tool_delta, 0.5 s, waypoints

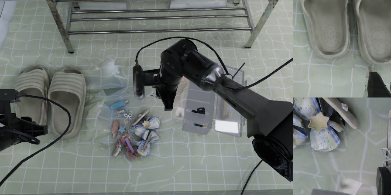R 44 671 351, -10 99 13, -6 -13 99, 7. L -288 593 226, -1 86 51, 100 -1 2, 20. Camera 761, 0 89 45, 100 0 0

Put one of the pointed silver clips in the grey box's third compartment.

R404496482506493524495 L500500500500500500499
